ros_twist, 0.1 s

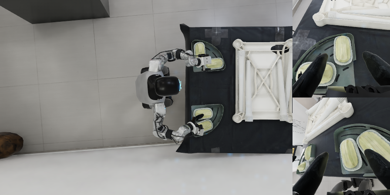R 274 -247 122, 78 25 -57, -12 -84 -54, 77. L 358 138 124, 78 -3 -63, 0 -100 5, 77. Camera -5 -26 1987, -4 -2 -100, 99 -9 -4

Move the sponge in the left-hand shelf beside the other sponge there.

finished: true
